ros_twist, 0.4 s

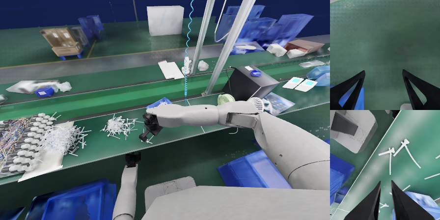R 466 59 65, 0 -1 -100, 77 64 -1, 24. L 461 294 -320, 64 8 -76, -7 -98 -17, 89. Base. Head -12 53. Camera 169 47 710, 59 -12 -80, -20 -98 0

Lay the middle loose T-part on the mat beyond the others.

right_twist: {linear: {x: -0.010, y: 0.034, z: 0.001}, angular: {x: 0.01, y: 0.00, z: 0.01}}
right_gripper: {position: 0.026}
left_twist: {linear: {x: 0.000, y: 0.000, z: 0.000}, angular: {x: 0.00, y: 0.00, z: 0.00}}
left_gripper: {position: 0.089}
cmd_vel: {linear: {x: 0.000, y: 0.000}, angular: {z: 0.000}}
head: {pan: 0.00, tilt: 0.00}
